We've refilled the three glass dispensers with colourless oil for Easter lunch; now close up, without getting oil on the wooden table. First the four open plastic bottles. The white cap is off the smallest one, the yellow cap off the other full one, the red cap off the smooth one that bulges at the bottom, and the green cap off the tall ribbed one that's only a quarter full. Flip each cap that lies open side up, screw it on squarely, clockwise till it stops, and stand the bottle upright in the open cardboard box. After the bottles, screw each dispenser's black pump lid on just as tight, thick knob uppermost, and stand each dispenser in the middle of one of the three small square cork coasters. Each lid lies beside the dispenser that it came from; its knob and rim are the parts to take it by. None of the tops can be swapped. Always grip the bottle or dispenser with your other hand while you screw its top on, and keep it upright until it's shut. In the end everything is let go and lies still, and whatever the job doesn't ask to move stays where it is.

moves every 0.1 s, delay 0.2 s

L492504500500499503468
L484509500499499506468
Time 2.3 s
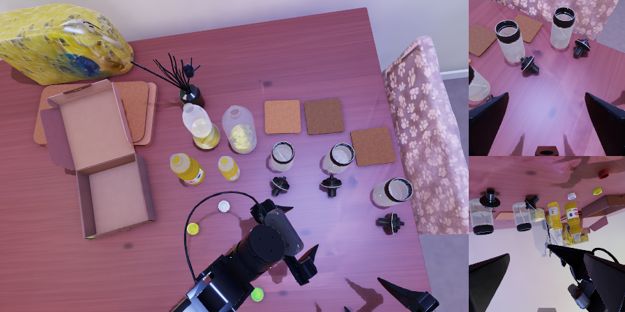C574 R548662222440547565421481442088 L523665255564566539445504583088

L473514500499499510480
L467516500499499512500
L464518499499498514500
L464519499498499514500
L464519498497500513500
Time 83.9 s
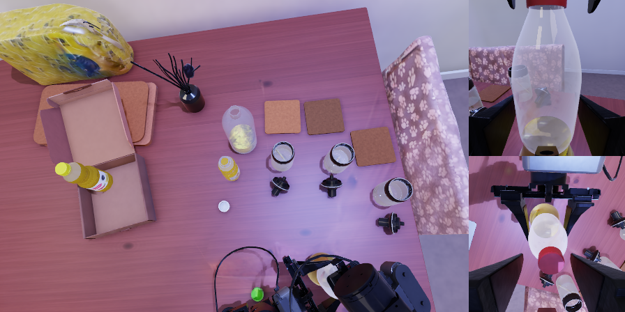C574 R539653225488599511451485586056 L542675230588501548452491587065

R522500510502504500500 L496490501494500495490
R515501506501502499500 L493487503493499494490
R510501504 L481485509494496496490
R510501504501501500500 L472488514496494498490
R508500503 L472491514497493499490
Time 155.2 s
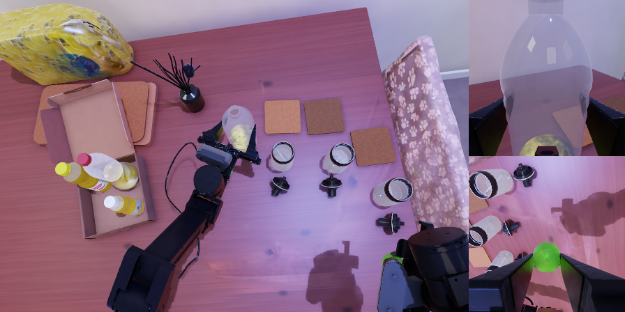C574 R559648238493598518480516403031 L487678321536500593407501536075

L500501500500500500460
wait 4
L500498500
L500497500
L500493500
L500488499
L500482488500502500490
L501476477501503499490
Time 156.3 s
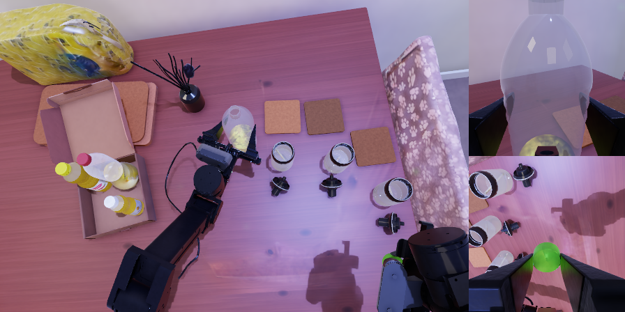C574 R559648238493598518480516403031 L487678321536501593407501536075

L504472468503504499490
L508468464505506498490
L509464463507506498490
L506464476508504497490
L507464477509504497490
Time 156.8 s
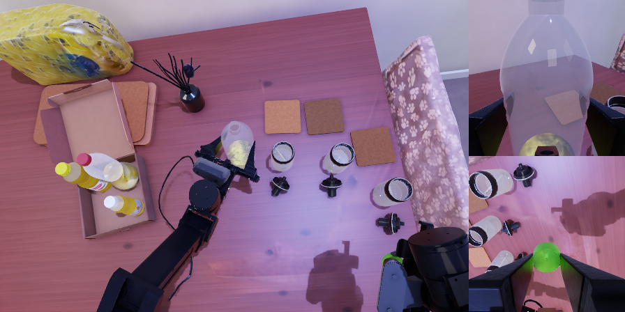C574 R559648238493598518480516403031 L487676308540508591408501540075

L507466471508505497490
L511465464508506497490
L510466475508505497490
L510468476508505497490
L511470471507505497490
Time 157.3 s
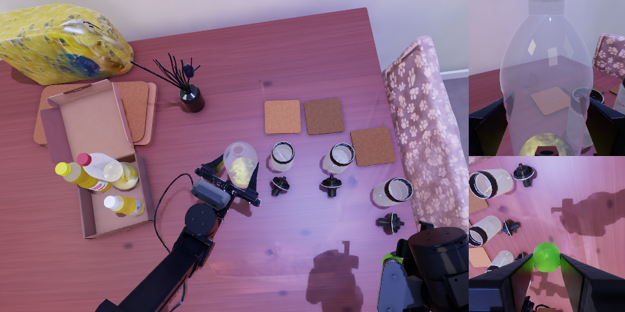C574 R559648238493598518480516403031 L491671293547507588412500547075

L515469464507507497490
L512470476508505497490
L512473477507505497490
L515475472507506497490
L520473466507508497490
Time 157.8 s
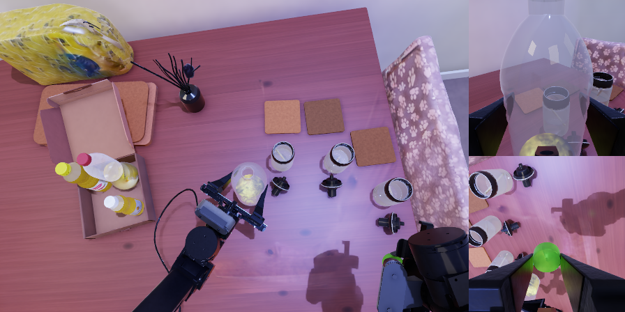C574 R559648238493598518480516403031 L495667282554507584416498554075

L514473477507506497490
L514476478507506497490
L518479474506507497490
L524480468506509497490
L517478478507507496490
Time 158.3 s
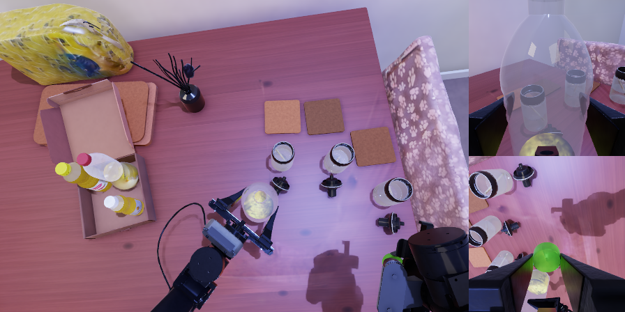C574 R559648238493598518480516403031 L502666270561507579421496561075

L517481480507507496490
L521482476507509496490
L527484470507511496490
L519483479506508496490
R499502499500499500490 L518486481506507496490
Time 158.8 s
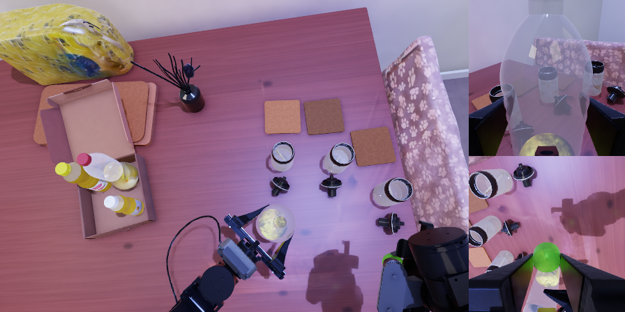C574 R559648238493598518480516403031 L512667258571507570430494571075

R497503498501498500490 L521488478506507495490
R496504498501497500490 L526491472506510496490
R497502499 L518487480505507495490
R494503497501496500490 L517486481505506494490
R489504494501494500490 L521488478505505494490
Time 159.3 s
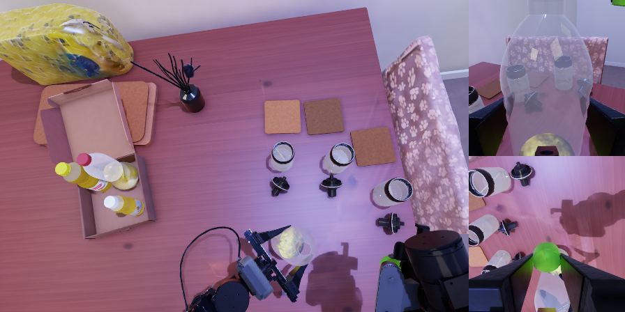C574 R558650236493598518482516403031 L522671247580509560441492580075

R486506492501492500490 L525492472505507495490
R491504495501495500490 L518487481505505495490
R485500494502493500490 L517485482505504494490
R477497492502489501490 L521487479505504493490
R479497492502490501490 L519488480505504493490
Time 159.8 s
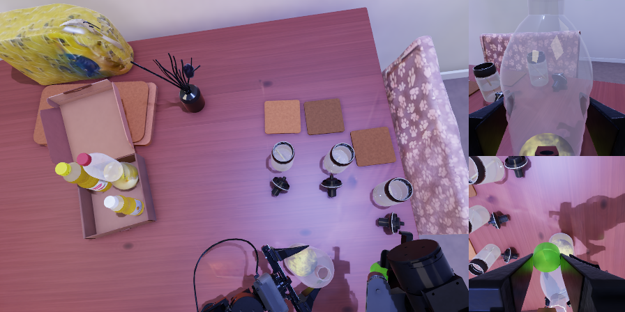C574 R553652233491598517492517402031 L531676236585510552449490585075

R480493493501491500490 L513487487504503493490
R478490494501491500490 L507490494503501495490
R484493495501494500490 L505491495502501496490
R489496494500495499490 L504493497502501496490
R489497493500495499490 L503496497501501497490
